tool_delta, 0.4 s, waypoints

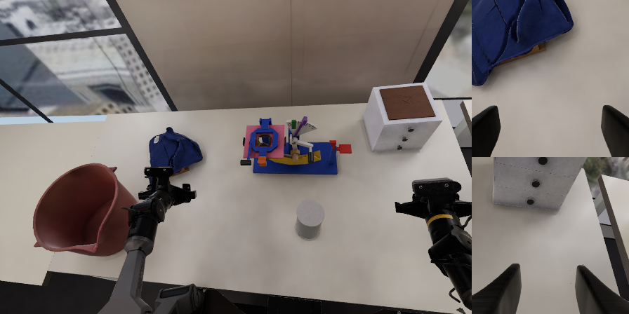R 369 701 273, 30 56 77, 94 -28 -17, 39. L -329 714 348, -8 77 64, 99 11 -1, 80. Camera 892, -16 84 52, 98 18 0

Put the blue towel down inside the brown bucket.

R579501655524507515499 L586448628491477479500
